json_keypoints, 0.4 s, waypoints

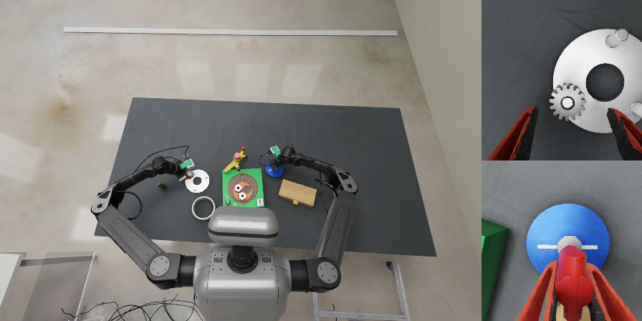R 505 -178 76, 18 6 -98, 41 -91 2, 22. L 451 317 71, 17 -30 -94, -87 -49 0, 60. Camera 78 5 1225, 37 1 -93, 3 -100 0
{"right": {"points": [484.3, -185.5, 194.1, 496.8, -159.0, 75.8, 513.9, -197.4, 76.5]}, "left": {"points": [430.7, 353.0, 183.4, 415.8, 297.7, 70.6, 486.0, 337.0, 70.7]}}

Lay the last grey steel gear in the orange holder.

{"right": {"points": [484.2, -185.9, 194.2, 501.0, -169.1, 76.1, 509.3, -187.9, 76.4]}, "left": {"points": [435.1, 351.8, 145.2, 420.2, 296.3, 32.3, 491.2, 335.7, 32.7]}}
